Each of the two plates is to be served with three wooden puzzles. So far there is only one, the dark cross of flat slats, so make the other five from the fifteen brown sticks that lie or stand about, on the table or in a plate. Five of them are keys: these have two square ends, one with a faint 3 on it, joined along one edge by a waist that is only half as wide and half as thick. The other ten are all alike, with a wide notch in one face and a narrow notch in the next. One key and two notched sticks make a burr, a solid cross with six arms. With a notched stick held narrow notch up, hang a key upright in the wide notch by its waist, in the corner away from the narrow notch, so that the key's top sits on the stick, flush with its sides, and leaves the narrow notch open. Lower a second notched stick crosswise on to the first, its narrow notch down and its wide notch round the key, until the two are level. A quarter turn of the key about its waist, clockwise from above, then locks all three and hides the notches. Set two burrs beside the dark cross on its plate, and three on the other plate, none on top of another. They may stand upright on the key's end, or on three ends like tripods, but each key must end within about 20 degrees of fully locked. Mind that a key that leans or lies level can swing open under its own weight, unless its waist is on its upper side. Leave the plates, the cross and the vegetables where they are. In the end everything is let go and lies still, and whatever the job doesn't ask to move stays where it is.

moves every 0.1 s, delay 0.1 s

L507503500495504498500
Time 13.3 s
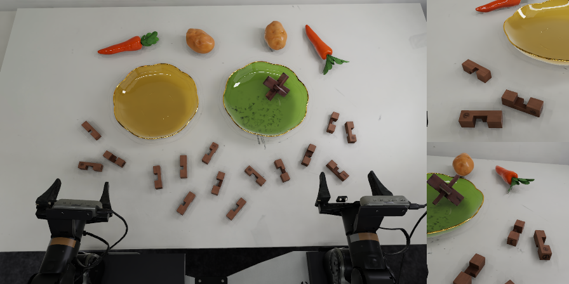C568 R579675301503524597600491500100 L429680297499535594599512497100

L515505500490508497500
L528509499481514495481
L537511498475517495481
L545514497471519496472
L548516496470520498481
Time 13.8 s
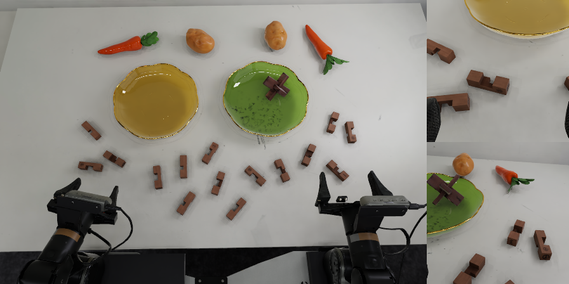C568 R579675301503524597600491500100 L438684297515555582597507478077

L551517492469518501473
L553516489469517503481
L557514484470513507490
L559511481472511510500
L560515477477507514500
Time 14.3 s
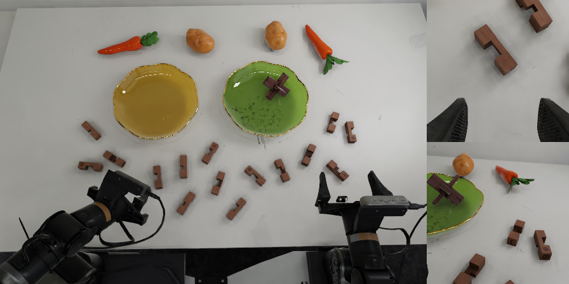C568 R579675301503524597600491500100 L460691292530585544587494452045

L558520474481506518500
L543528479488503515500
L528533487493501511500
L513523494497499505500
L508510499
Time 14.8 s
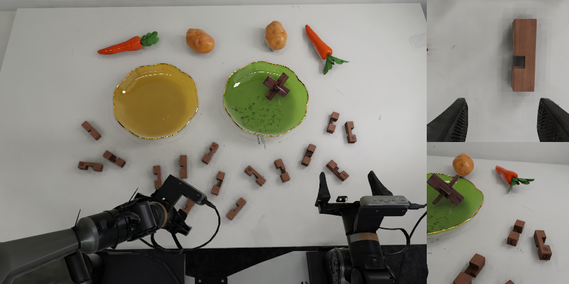C568 R579675301503524597600491500100 L478702284513597521584501446045

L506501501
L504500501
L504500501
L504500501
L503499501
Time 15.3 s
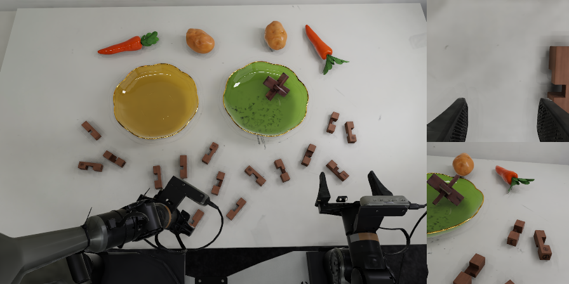C568 R579675301503524597600491500100 L479703283512597521584501446045

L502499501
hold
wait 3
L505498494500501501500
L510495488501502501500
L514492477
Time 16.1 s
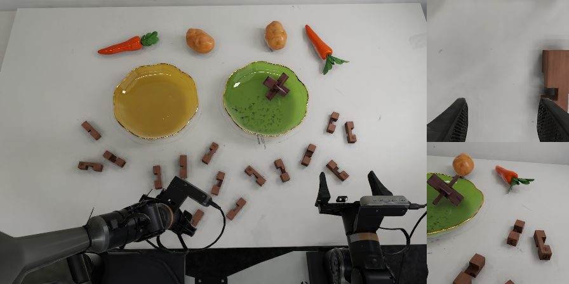C568 R579675301503524597600491500100 L482702283514597521584500446045

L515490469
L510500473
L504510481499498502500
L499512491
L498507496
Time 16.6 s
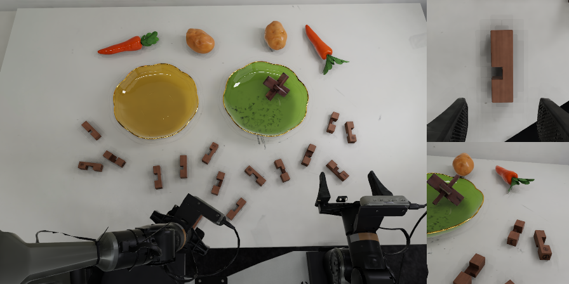C568 R579675301503524597600491500100 L488701274514597522583500445045

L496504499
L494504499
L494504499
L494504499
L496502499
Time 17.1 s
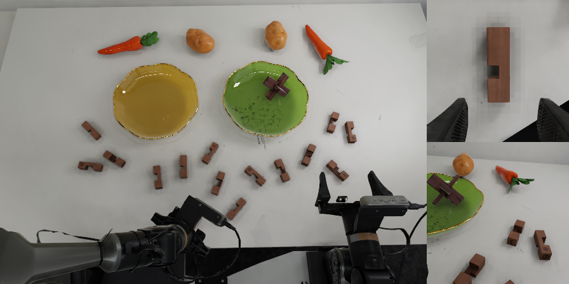C568 R579675301503524597600491500100 L488702273514597522584501445045

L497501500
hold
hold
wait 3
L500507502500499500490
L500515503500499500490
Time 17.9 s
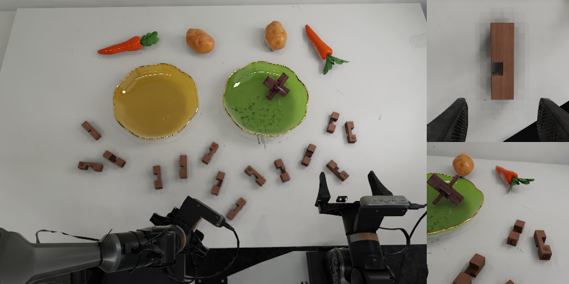C568 R579675301503524597600491500100 L487703273513597522584501445040

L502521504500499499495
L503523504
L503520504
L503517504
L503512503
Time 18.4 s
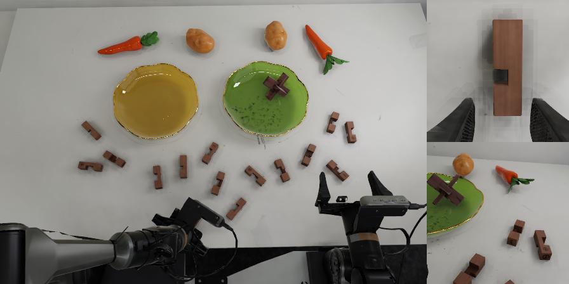C568 R579675301503524597600491500100 L487711274513597522584501445035

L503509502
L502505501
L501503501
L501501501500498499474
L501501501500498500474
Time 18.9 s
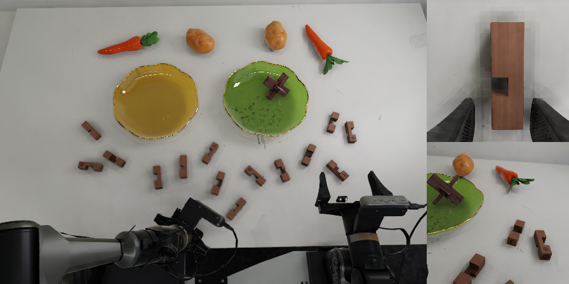C568 R579675301503524597600491500100 L488713274513597522584501445029

L501501501500499500487
L501501500500499500492
L500501500500499500492
L500501500500500500492
R493499500495496500500 L500488502
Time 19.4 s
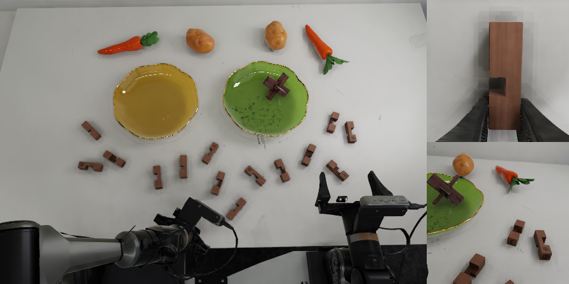C568 R579675301503524597600491500100 L488713274513597522584501447017

R485498501490491500500 L499474504500500500490
R472496503481484498500 L487462520500496497490
R463494505475479496500 L475454535499491494490
R455495509472476492492 L462458545500488491490
R450497512473475490492 L455463548501487490490
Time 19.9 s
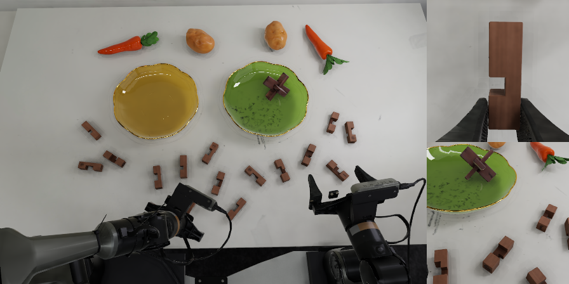C568 R569674302486546588597491520098 L483703283515596523588497452017

R446503512474476486492 L451467545505489489490
R445507511476478483495 L449468542508491490490
R445509512478479480500 L451466539513494492490
R444510513478479478500 L454463539517496494490
R441512512479478478500 L452461536520498498490
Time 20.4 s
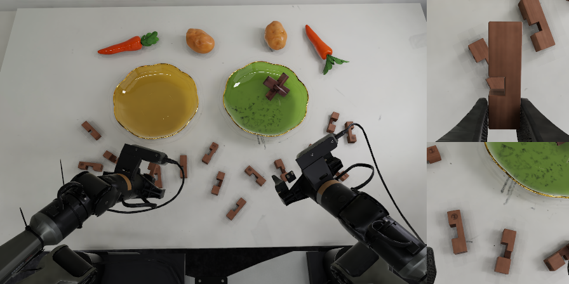C568 R546676306473578556581486557089 L462690303523591536594489468017

R440514510478477478500 L451459534522498501490
R439520505478476479500 L457461527521498503490
R438525499478476480500 L464464522519499504490
R440534492478475482500 L480473514513500502490
R443540488478475483500 L492481508509501501490
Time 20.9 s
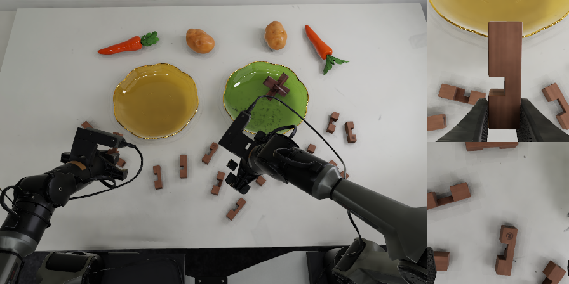C568 R520685310488597521553488584089 L443679314519581556596498470017

R460543488483481488500 L500487504505500500490
R475543490489488492500 L502488503504500499490
R489527494494494496500 L502489503504500499490
R494512499498497498500 L502489503504500499490
R495501502 L502491502503500499490
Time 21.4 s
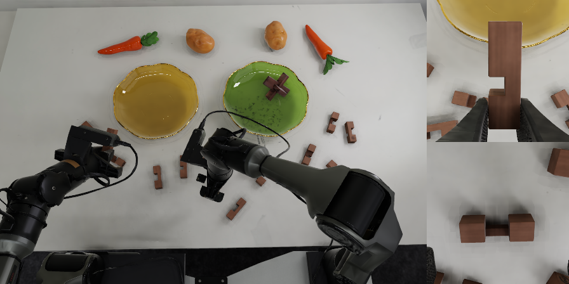C568 R507701305501600500534499594089 L442676315518579559596500470017

R495499502 L501494502
R497499501 L501497501
R498500501
R498500501
hold
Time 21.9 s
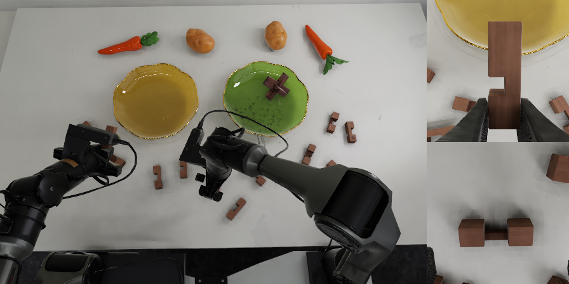C568 R506701306500600501533499594089 L442675315519577561596500471018

hold
hold
hold
R502510497499500500490
R505521495498500500490
R505528494498500500494
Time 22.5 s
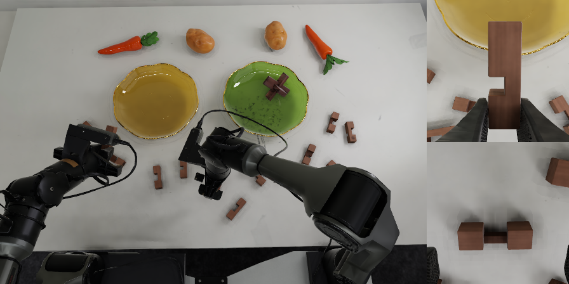C568 R506702306500600501533499594082 L442675315519577561596500470018

R505530493498501501500
R503526495
R502521497
R503515498
R503511498
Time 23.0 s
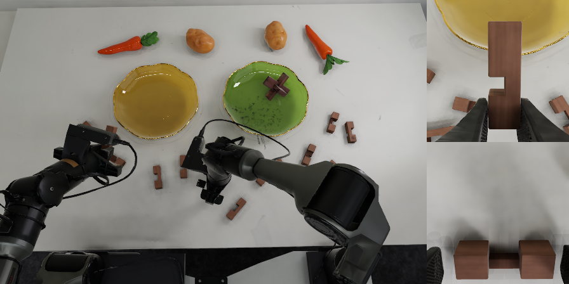C568 R506712304498600500533501594079 L442675315519577561596500470018

R504507498
R504505498
R504504497499500499472
R504504497499500499472
R504503497499500499484
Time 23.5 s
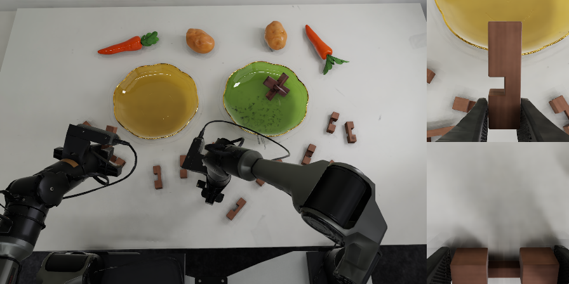C568 R506713304498600500533501594063 L442675315519577561596500470018

R504503497499501499490
R504503498499501499490
R504503498499500499490
R504503498
R504503498
R502489500501500500490
R501476503502499500490
R506460519511494502490 L503498507505504504490
R509447536521489504490 L507496515509508508490
R512443550530483505490 L515491527517515514490
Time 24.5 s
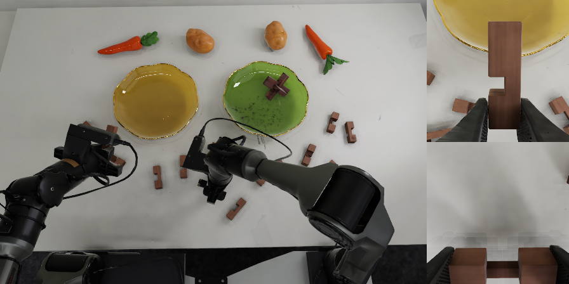C568 R507708306497600504530497595061 L443674316519576562595502468018

R515447554535480505490 L522488535522520518490
R514448551536477504490 L532485535526523519490
R512446547536475503490 L539483533528525519490
R509441540536474502490 L547482525529525517490
R506439534536474502490 L551480519529525516490
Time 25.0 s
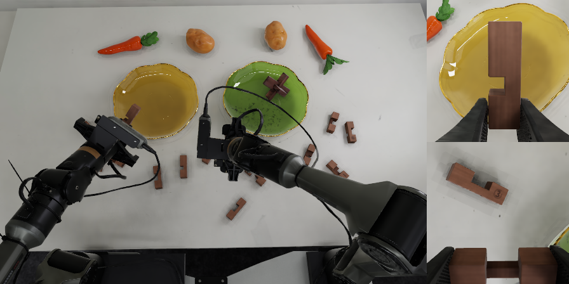C568 R513689324483589543502457590061 L455667329525558578578536448018

R502438537536475504490 L556479511529525514490
R500438543535476507490 L559477506529526513490
R501437546535477508490 L557472510530524513490
R503435545535479508490 L553467516531523514490
R508432538536480507490 L551461522532522514490
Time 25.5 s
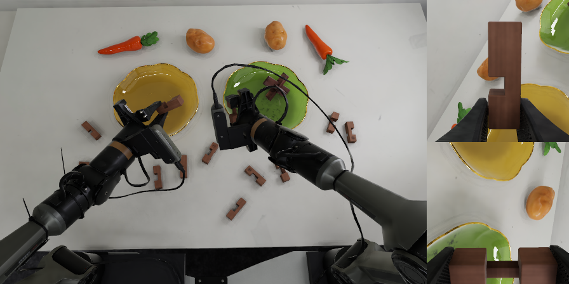C568 R514668341458560568481421558061 L477657335545531584547571448018

R512430532537481506490 L551459523533522514490
R516430521538482503490 L553466518532524514490
R519430514540483501490 L554472513531525514490
R518437498540484500490 L553482506530527513490
R516444485539485499490 L553489500529528513490
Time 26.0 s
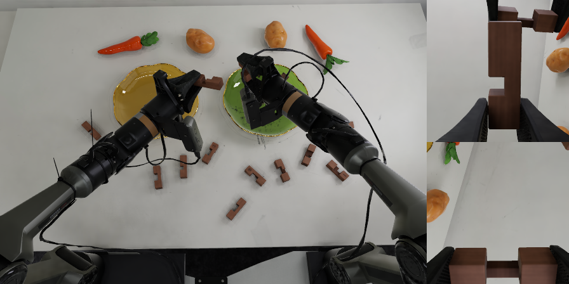C568 R521645353437521575477403509061 L498642344568507573517595475018

R503468473527490499490 L544497495523526511490
R491488468517495500490 L536503493518522510490
R491496478508499501490 L521505494510514506490
R495493489505500501490 L511505496505508503490
R499488496503500502490 L504503497501503500490
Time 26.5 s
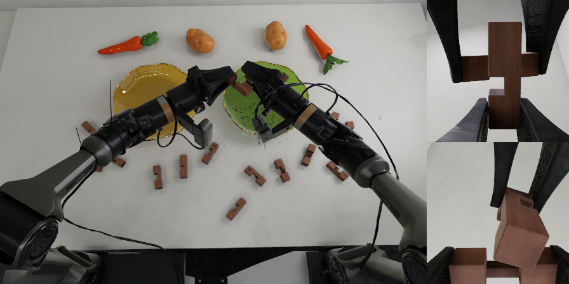C568 R521640345429503570476405480060 L513640344586500552500600500018

R500487498503500502490 L502503499
R500487498503499502490 L501503499
R500488498503499502490 L501503499
R500489498 L501503499
R500492499 L500503500
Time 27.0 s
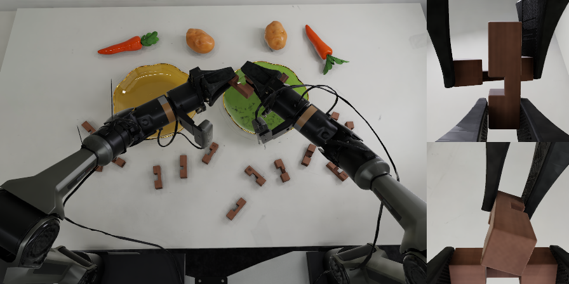C568 R521639344429501570477405478060 L514640343587500550499600501018

R500495501 L500503500
R500497501 L500502500
R500497501
hold
hold
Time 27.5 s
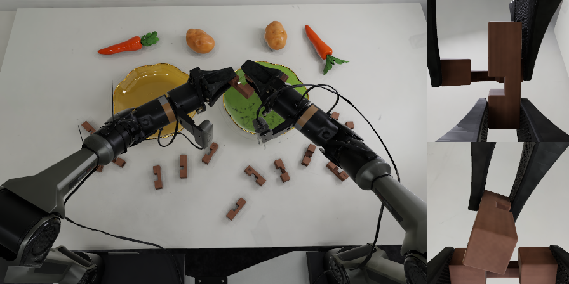C568 R520637344429500570478405477060 L514641343587500550500600501018

hold
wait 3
R499504495498501500490
R498508489496502500490
R497509488496502499490
R497511489497501498490
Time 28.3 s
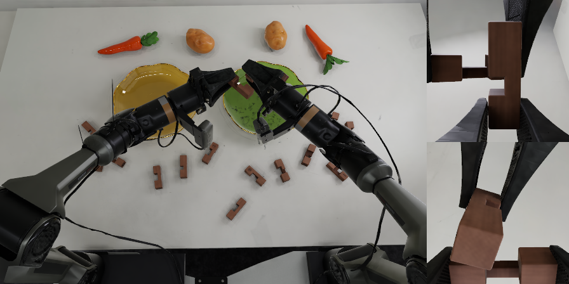C568 R521636342429499571479405478060 L514641343587500550500600500018

R497514494498500499490
R496517496
R498522499497500500490
R500527502496500500490
R500525503491500504490
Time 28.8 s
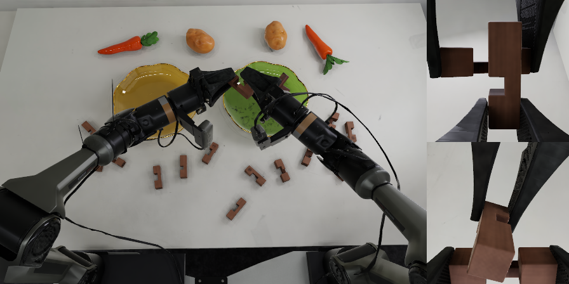C568 R520639341429500571478405478060 L514641343587500550500600500018

R500521501488500508490
R499517500485500511490
R497516499484500511490
R496512498485501510490
R495508497486501509490
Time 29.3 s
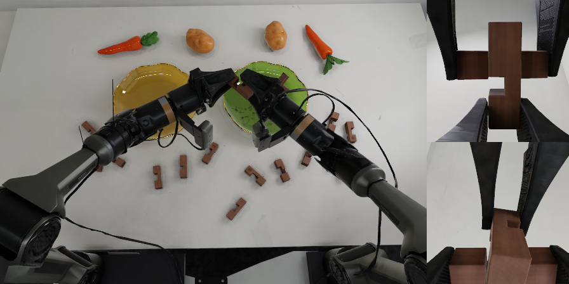C568 R519642341429500570490401490060 L514641343587500550500600500018

R493501496489501508490
R491493495492501507490
R491493493496500504490
R492494491499500501490
R496496490
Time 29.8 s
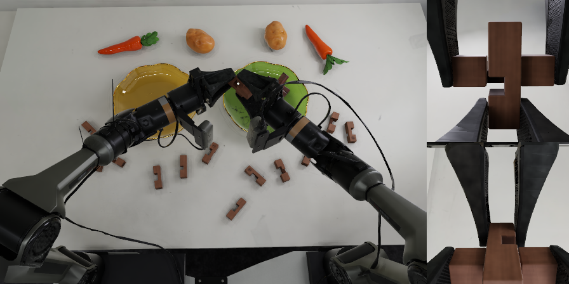C568 R517641339430502571499400502060 L514641343587500550500600500018

R499498489
R504500489
R507500490501501501490
R504501494
R500501497500499501490 L499502501
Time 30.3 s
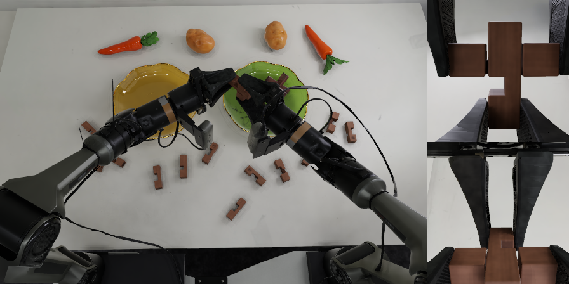C568 R517641336430502571499400501060 L514641343587499549501600500018

R499501498 L498501502
R499501498 L498501502
R499501498 L498501502
R499501498 L498501502
R499501498 L498501502
R499501498 L498501502
R499501498 L498501502
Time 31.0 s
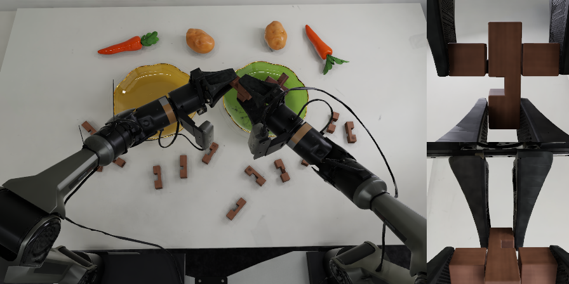C568 R518641336430501571499400501060 L514641342587499549501600500018

L498502502
L498502502
L498501502
L498501502
L499501502
L499501502
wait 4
R500500502
R500500504499499501490
R500500503499499501527
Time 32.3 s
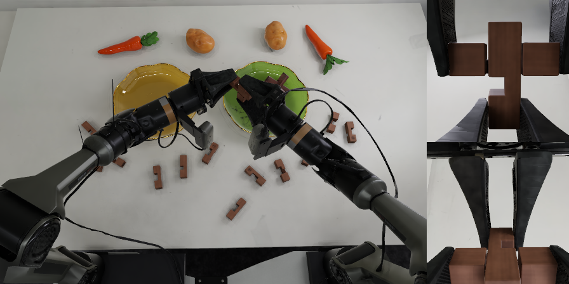C568 R518641336430500571500400501060 L514641342587499549500600501018

R500500503499499500527
R500500503500500499518 L502500498
R502501505 L509495490501505499490
R503501505500502498500 L509494489501505498490
R503502506500502498500 L508495490501504498490
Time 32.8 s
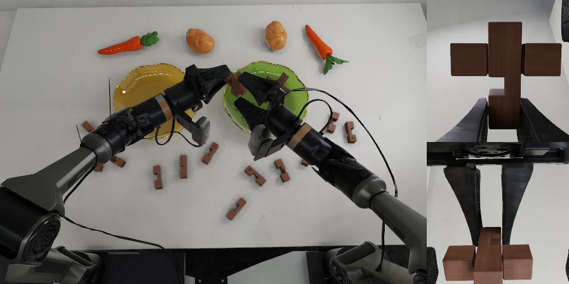C568 R517640335428499569502400501086 L511642346585502553498600499018

R502502505499502498500 L506495492501503498490
R506502501499502498500 L503496495
R509503495 L501498498
R515502487
R519502479
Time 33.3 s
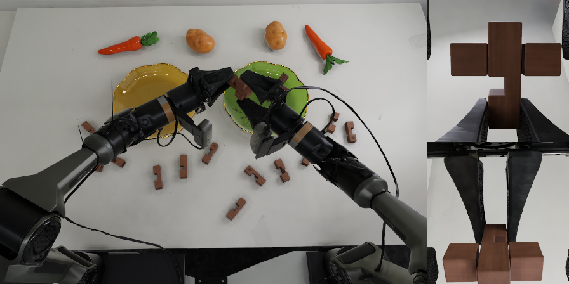C568 R519640336429500570501400501086 L513641344586500550500600500018

R526503474498501500486
R530504471496501501486
R531512483485507508478 L504502500
R530520496474513514485 L508505500
R528528507466518519478 L515513501501501500490
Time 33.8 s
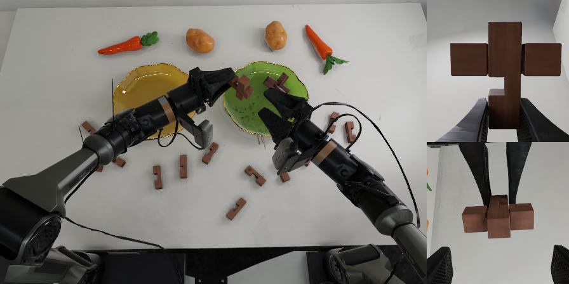C568 R530642328433504574505401510063 L514641343587500550500600500018

R529532513463521520485 L520520502
R527535510463523522492 L523524503
R525533507465524522500 L524522502
R523531502467525523500 L519517502
R523531499467526523500 L515512502
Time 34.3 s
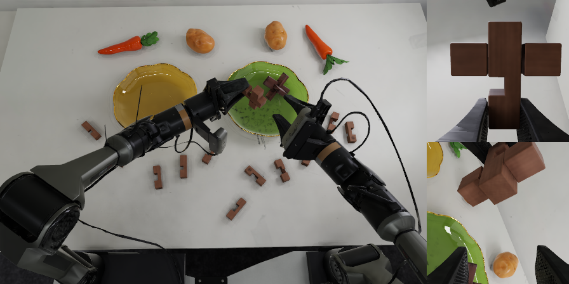C568 R541655333454529584539422549045 L522650342587501549499600499018

R522531496468527523500 L508506503
R522532494469528523500 L504501504
R521534494470529521500 L502499504
R520538495469530520500 L501498503
R520540494469531518500 L501499503
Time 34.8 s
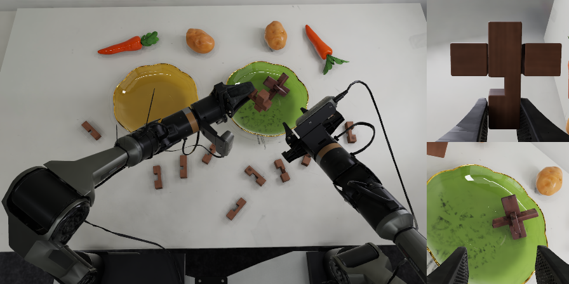C568 R551668332475555580578463550045 L525653342587501549499600500018

R519540492470533516500 L501499503
R519538487471534515500 L501499502
R518537484472536513500
R517535479473536511500
R516533476473538510500
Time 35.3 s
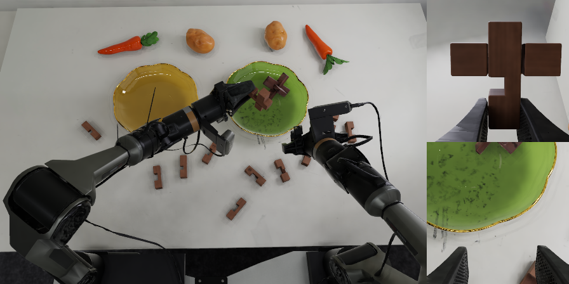C568 R560683329494580559599497514045 L525652343587500549500600501018

R515531472474538508500
R513530470475539506500
R510534475480531503500
R508538482485523501500
R504527490492512500500
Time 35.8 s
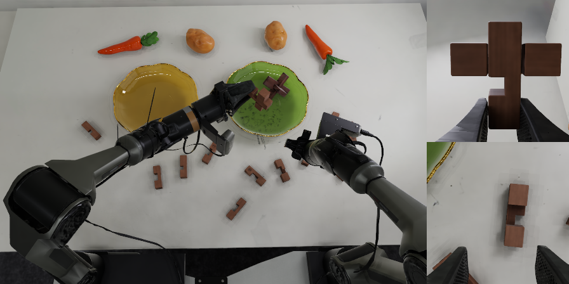C568 R565696320509595529593502463045 L525652343587500549500600501018

R502515493496505500500
R501507495
R501505495
R501504495
R501504495
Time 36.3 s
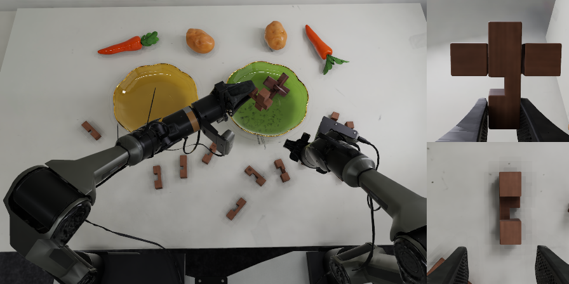C568 R566701319510596525590502456045 L525652343587500549500600501018

R501503496
R501502497
R500501498
hold
hold
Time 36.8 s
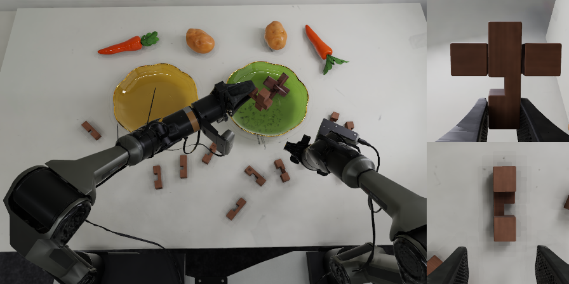C568 R566702318511597523590500456045 L525652343587500549500600501018

hold
R501508501500500500490
R502516502501500500490
R503522504502500501494
R502524504
R502520505
R502517505
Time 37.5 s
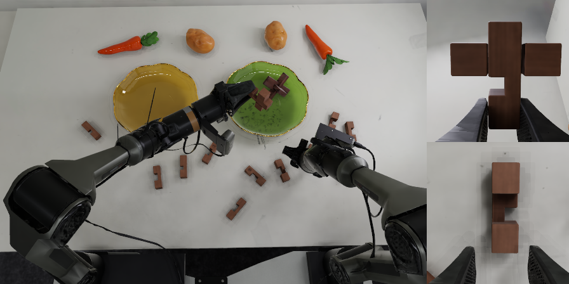C568 R567709318511596524591501458035 L525652343587500549500600501018

R502512504
R502508503
R502504502
R502502501
R502501501501501501474
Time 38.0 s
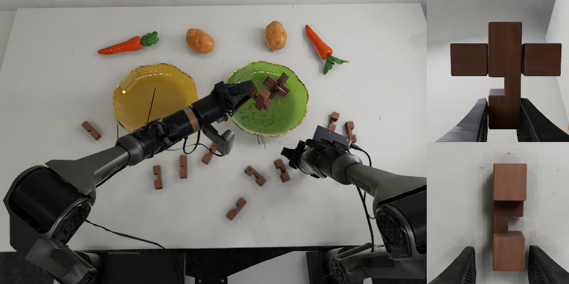C568 R567713319510596525591501458035 L525652343587500549500600501018

R502500501500501501474
R502500501500501500487
R502500501500501500492
R502500500500502500492
R502500500500501500492
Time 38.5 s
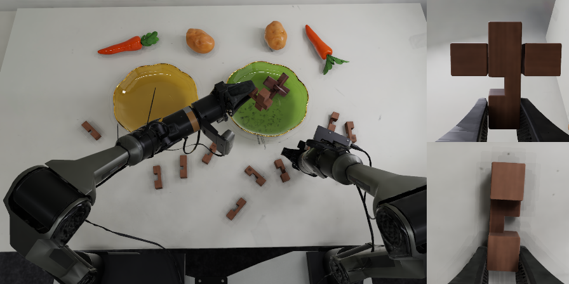C568 R567713319510596525591502458018 L525652343587500549500600501018

R501486502501502501490
R500472503501502501490
R491449514507507509490
R482433524512512517490
R476425530516515523490
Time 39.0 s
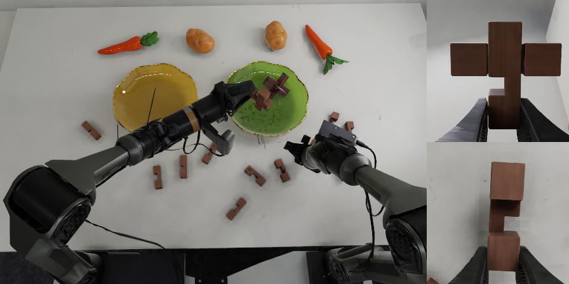C568 R566704322507596528588508452018 L525652343587500549500600501018

R474423532518516527490
R474422529520515528490
R473421528522514528490
R472419524523512528490
R471416523524512529490
